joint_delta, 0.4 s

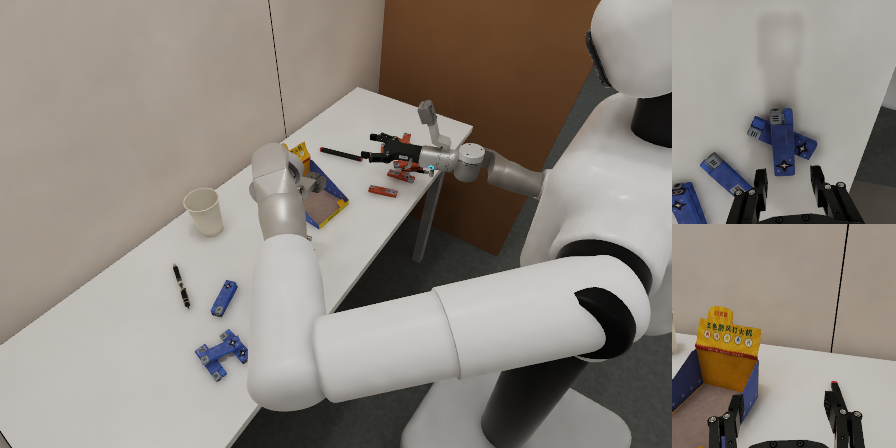R joints 0 20 -12 -102 16 3 4, 532 -162 143, 94 33 -5, 33 -94 3, 72. L joints -80 47 83 -89 -4 62 -75, 451 219 81, 4 -5 -100, -94 -33 -2, 40. Camera 64 535 750, 44 -51 -74, -77 -64 -1

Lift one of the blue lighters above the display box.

L464469548533512498472499
